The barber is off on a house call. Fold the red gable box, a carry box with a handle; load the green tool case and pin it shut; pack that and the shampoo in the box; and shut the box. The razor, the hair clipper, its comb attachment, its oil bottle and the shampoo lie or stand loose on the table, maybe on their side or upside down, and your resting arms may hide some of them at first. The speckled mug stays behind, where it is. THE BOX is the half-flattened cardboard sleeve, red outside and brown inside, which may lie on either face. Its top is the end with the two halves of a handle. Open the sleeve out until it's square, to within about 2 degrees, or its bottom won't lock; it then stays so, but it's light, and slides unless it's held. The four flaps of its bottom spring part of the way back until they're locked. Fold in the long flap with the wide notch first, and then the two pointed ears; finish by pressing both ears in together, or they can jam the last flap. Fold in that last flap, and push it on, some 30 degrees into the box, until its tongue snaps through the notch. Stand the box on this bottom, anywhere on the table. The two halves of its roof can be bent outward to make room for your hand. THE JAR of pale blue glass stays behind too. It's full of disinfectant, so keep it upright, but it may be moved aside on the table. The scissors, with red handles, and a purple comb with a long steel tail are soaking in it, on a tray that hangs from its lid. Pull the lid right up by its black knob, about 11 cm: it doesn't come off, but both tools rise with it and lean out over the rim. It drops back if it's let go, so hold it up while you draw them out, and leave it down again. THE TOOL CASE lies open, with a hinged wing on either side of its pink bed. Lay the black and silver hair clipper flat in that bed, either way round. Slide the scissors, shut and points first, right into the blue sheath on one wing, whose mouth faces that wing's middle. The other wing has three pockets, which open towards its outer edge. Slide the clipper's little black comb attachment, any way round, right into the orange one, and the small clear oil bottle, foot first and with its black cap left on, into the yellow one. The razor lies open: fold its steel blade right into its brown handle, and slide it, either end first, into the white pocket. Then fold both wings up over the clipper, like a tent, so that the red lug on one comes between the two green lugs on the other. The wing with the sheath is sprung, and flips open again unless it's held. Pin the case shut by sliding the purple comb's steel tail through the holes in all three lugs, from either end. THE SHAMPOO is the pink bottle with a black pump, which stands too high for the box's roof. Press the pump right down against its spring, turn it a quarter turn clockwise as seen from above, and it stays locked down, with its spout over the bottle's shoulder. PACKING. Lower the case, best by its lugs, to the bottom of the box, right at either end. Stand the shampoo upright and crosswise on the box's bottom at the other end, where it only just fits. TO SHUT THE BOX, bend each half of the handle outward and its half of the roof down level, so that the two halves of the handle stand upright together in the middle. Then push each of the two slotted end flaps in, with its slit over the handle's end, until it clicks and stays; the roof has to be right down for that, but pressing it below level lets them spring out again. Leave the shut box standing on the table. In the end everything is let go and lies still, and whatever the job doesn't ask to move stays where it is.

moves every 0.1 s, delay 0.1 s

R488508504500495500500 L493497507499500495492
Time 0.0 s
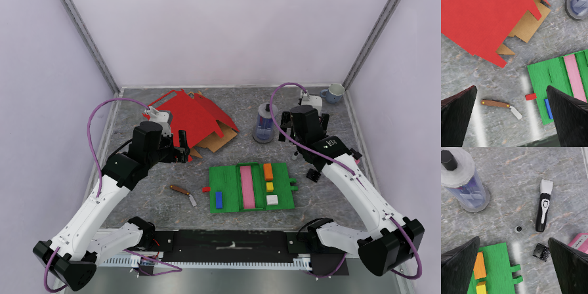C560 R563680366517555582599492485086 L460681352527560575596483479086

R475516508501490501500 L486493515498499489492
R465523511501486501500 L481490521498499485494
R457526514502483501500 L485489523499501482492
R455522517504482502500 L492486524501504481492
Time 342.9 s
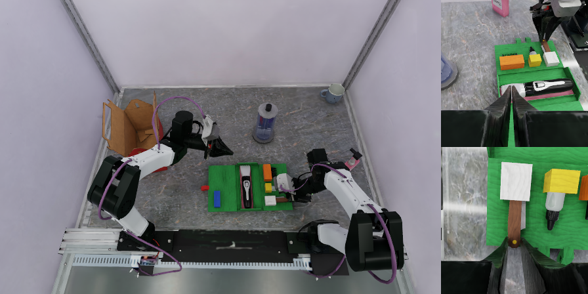C560 R557730320438579498494498600025 L508696353598512488488498401000

R503501500500500499492
R504502499499500498490
R504502499499500498492
R504502499
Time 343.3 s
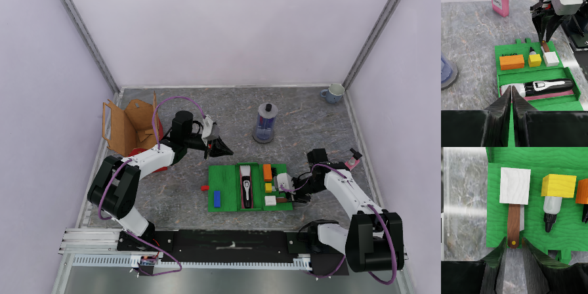C560 R556729320438578498494498600018 L508696353598512488488498401000

R504502499
R503502499
R503502499
R503502499499499498517
R503501499500499498517
R502500500500499498513
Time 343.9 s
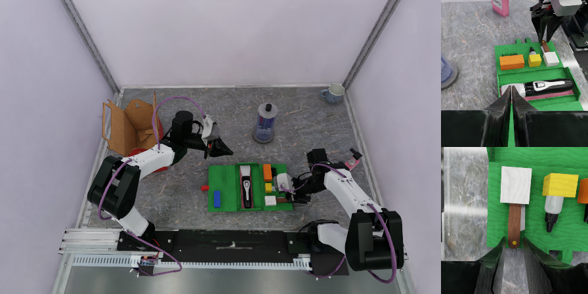C560 R557730320438579497493499600033 L508696353598512488488498401000

hold
hold
hold
R500499502
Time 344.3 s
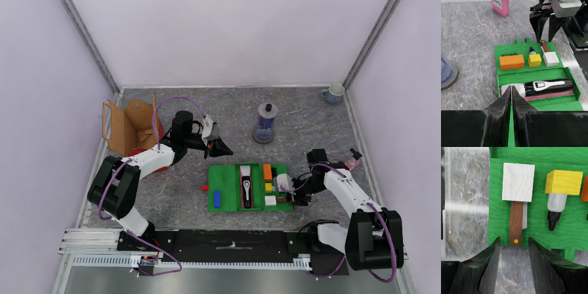C560 R557730320439579496493499600034 L508696353598512488488498401000

R501481502
R503463502
R502452506502503502500
R502451506502506503500
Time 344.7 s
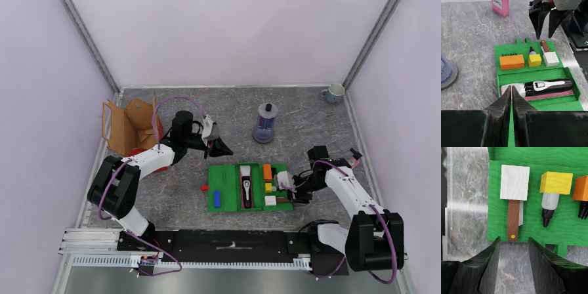C560 R558722323440580499493496600034 L508696353598512488488498401000

R498465508501513505500
R492476514502518507500
R488482522504523510500
R485481532507526512500
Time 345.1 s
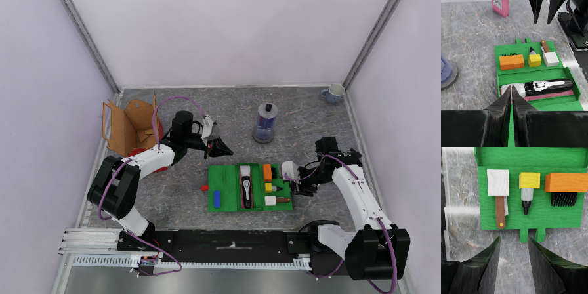C560 R558713326439579510506492600034 L508696353598512488488498401000

R483481539509528513505
R482482541509528514505
R482484541509528514505
R484484542510529513500
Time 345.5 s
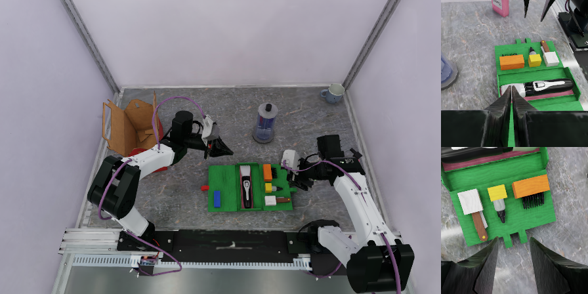C560 R555708335437571531531486594039 L508696353598512488488498401000

R487483545511530512500
R488481547512531512500
R490480549513532512500
R491479550513532512500
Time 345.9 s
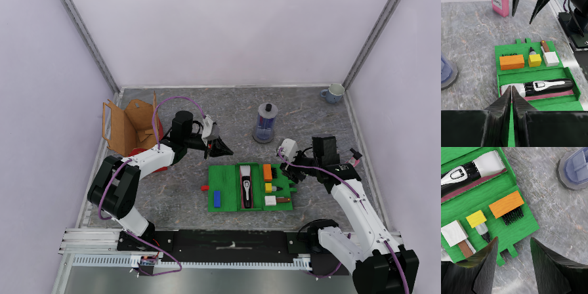C560 R551704344442564551553482583039 L508696353598512488488498401000

R491477550514532512505
R492475550515533513505
R493476550515533513506
R494476549516534513500
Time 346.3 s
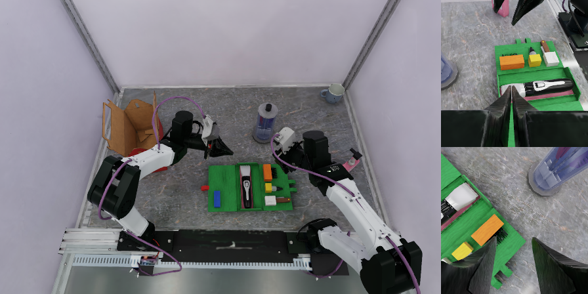C560 R547700355454555569573480565045 L508696353598512488488498401000

R495474550516534513500
R495471549517534513500
R496468550518534514500
R496461550521534515500
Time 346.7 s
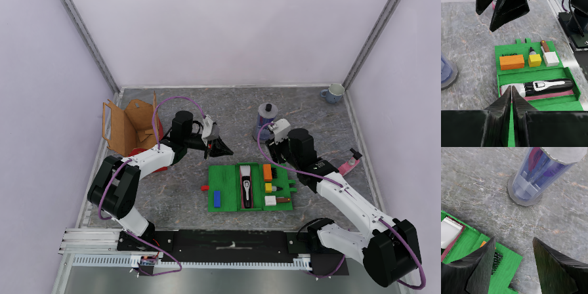C560 R545701365472550582588480543046 L508696353598512488488498401000

R495453551523534516500
R494450551524534516500
R497456539520526514500
R498459535519525514500
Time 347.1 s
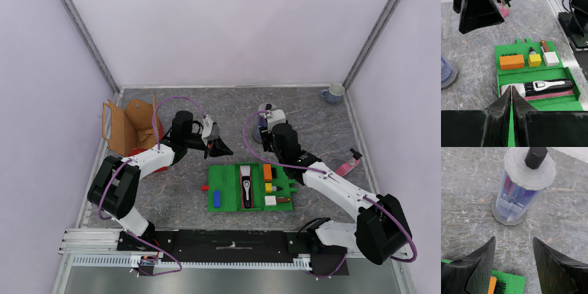C560 R542696377491539592597481517046 L508696353598512488488498401000

R500463529518523513500
R497464529517522513500
R497469522515517512500
R499471519514515511500
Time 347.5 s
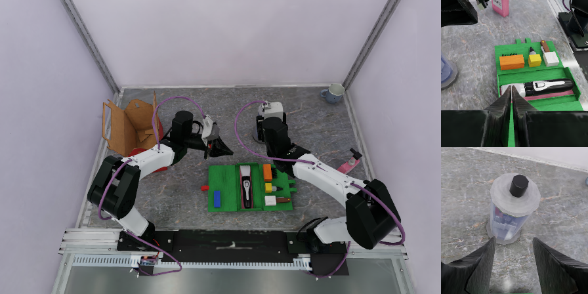C560 R541692383505531595599484500046 L508696353598512488488498401000

R500472516513514511500
R497473517513513510500
R496475516512512510500
R497477515512511509500
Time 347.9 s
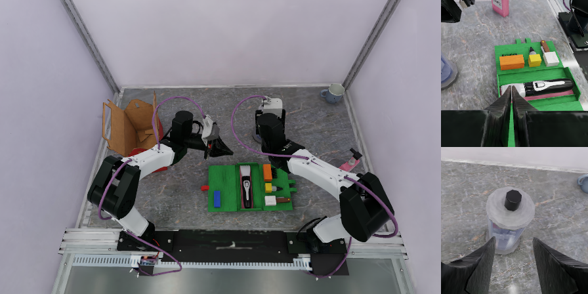C560 R541689386513527595599487490046 L508696353598512488488498401000

R497477514512511509500
R497477514512511509500
R497478511511509509500
R498480508510507508500
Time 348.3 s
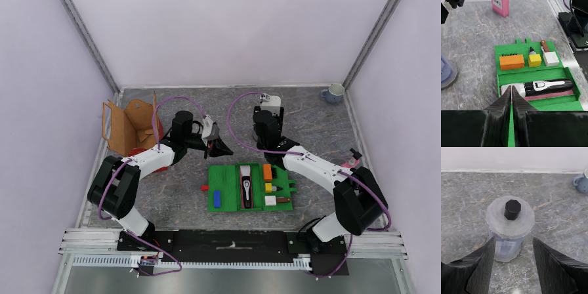C560 R541688389519525595598489483046 L508696353598512488488498401000

R499481505509505508500
R498482505509504507500
R497482505508504507500
R497482505508504507500
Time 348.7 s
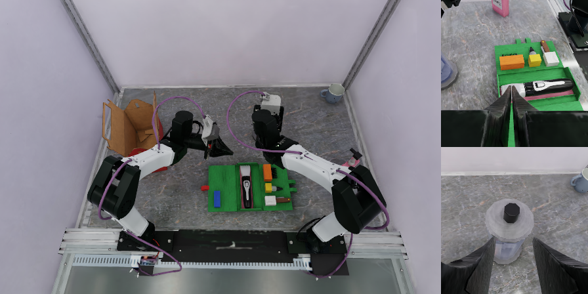C560 R541687389521523595598490481046 L508696353598512488488498401000

R497484504508503507500
R498489503506502505500
R499494502504501503500
hold
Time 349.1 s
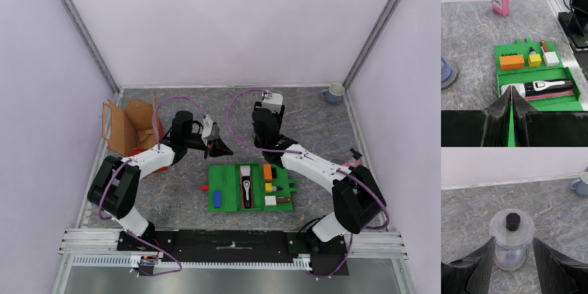C560 R540683391523518596597497478046 L508696353598512488488498401000

hold
R500504499
R500505499
R500505499
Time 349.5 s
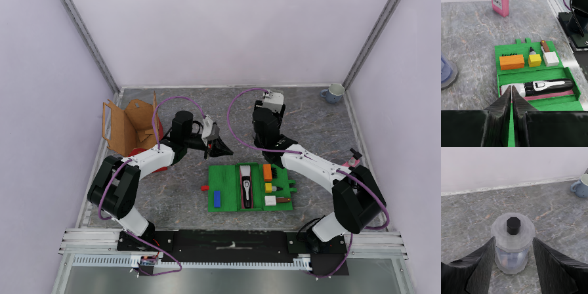C560 R540682391523517596597498477046 L508696353598512488488498401000

R500505499
R500505499
R500505499
R500505499
R500505499
R500505499
R500504499
R500503499
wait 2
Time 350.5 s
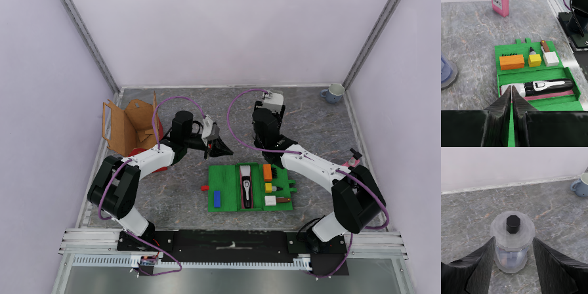C560 R541683391523517596597498477046 L508696353598512488488498401000

hold
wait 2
R502502504499493500500
R504504509499486500500
R506505513500483500500
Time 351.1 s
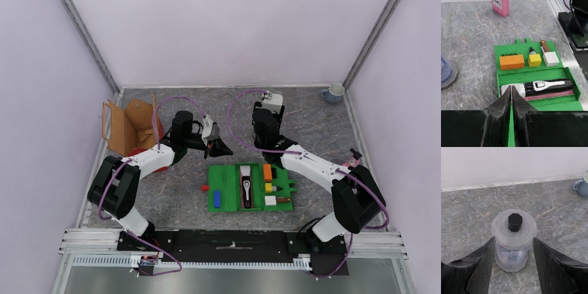C560 R539686391517520596599496483046 L508696353598512488488498401000

R507498517503483501500
R501486513506487503500
R495481513507490504500
R495482512507493504500
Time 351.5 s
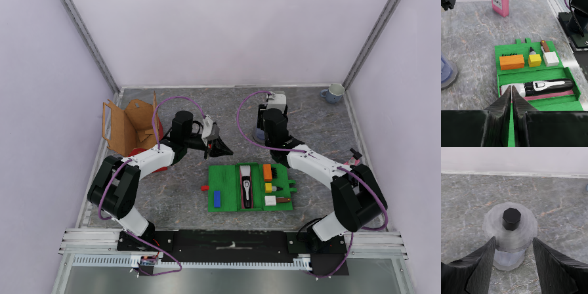C560 R542691394506524597600494495046 L508696353598512488488498401000

R498484513507496504500
R500487514506498503500
R501489515506499503500
R501491515505500502500
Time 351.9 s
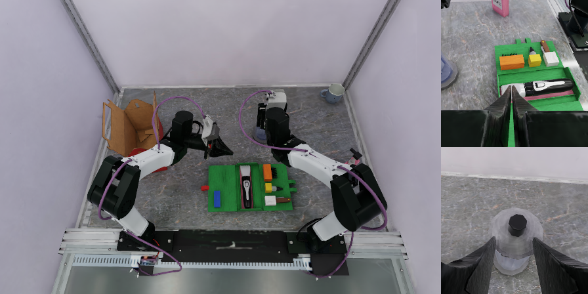C560 R541691396501523597600495500046 L508696353598512488488498401000

R501489515506500502500
R501488513505501502500
R501488511504500502500
R501489509504500502500
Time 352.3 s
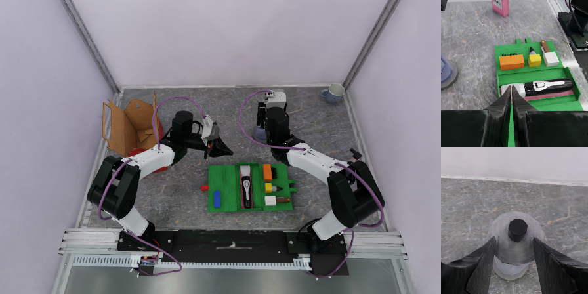C560 R541691397501521598600495499046 L508696353598512488488498401000

R501489509503501502500
R501489509503501502500
R501489508503501502500
R501489507503501502500
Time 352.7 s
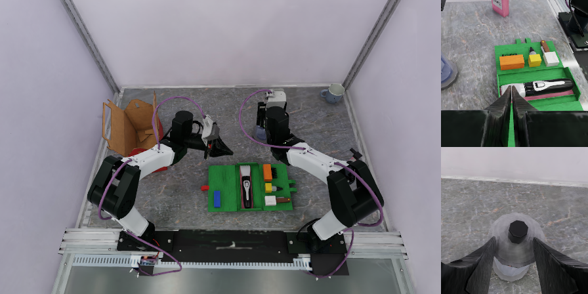C560 R541691398501521598600496500046 L508696353598512488488498401000

R501490505503500502500
R500491503503500502500
R500492502503500502500
R499493501502500501486
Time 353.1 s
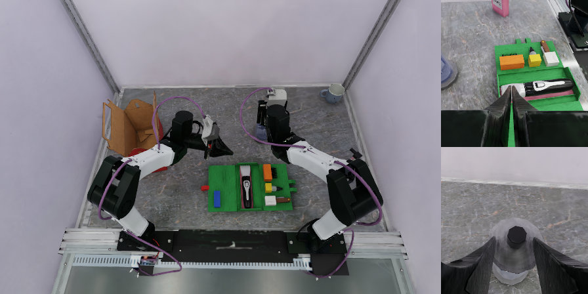C560 R542690399501520598600496500046 L508696353598512488488498401000

R499494501502500501486
R500496500501500501489
R500497500
hold
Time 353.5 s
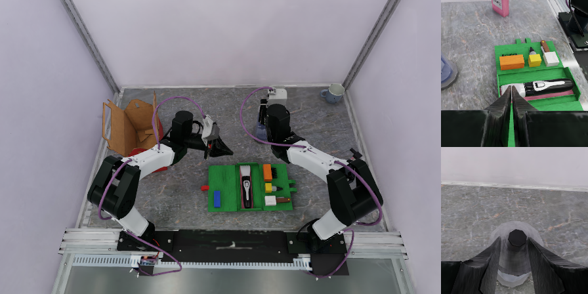C560 R541689400501519598600497500033 L508696353598512488488498401000

hold
hold
R500499499500500500483
R500499499500500500483
R500499499500500500488
